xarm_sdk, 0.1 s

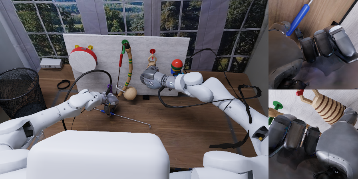R 648 -130 270, 97 -7 -25, -8 -100 -3, 81, tips -57 -123 227, -53 -218 227, -17 -149 123, 4 -150 118, 19 -160 112. L 604 99 8, 5 26 -96, 95 -32 -4, 15, tips -65 148 221, -65 172 222, -34 144 125, -13 145 122, 3 153 114. Camera -144 -37 954, 71 0 -71, 0 -100 0
right.set_servo_cartesian([648.1, -129.8, 270.1, -173.8, -75.5, -10.5])
right.set_gripper_position(721)
right.move_thumb(-57.0, -123.0, 226.9)
right.move_index(-53.3, -218.5, 227.4)
right.move_middle(-16.7, -148.7, 122.8)
right.move_ring(3.8, -149.8, 117.8)
right.move_little(18.9, -159.9, 111.7)
left.set_servo_cartesian([603.7, 99.0, 8.1, -177.5, -15.2, 70.6])
left.set_gripper_position(138)
left.move_thumb(-64.8, 147.6, 221.1)
left.move_index(-65.4, 172.2, 222.0)
left.move_middle(-34.5, 144.2, 124.5)
left.move_ring(-12.6, 144.6, 121.8)
left.move_little(3.4, 152.5, 113.6)

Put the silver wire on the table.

right.set_servo_cartesian([648.1, -129.7, 269.9, -173.7, -75.6, -10.6])
right.set_gripper_position(740)
right.move_thumb(-57.0, -123.3, 227.0)
right.move_index(-53.0, -217.7, 227.5)
left.set_servo_cartesian([600.8, 100.0, 3.3, -177.2, -15.1, 70.4])
left.set_gripper_position(0)
left.move_thumb(-63.1, 150.4, 219.8)
left.move_index(-64.2, 169.6, 221.1)
left.move_little(3.3, 152.6, 113.5)
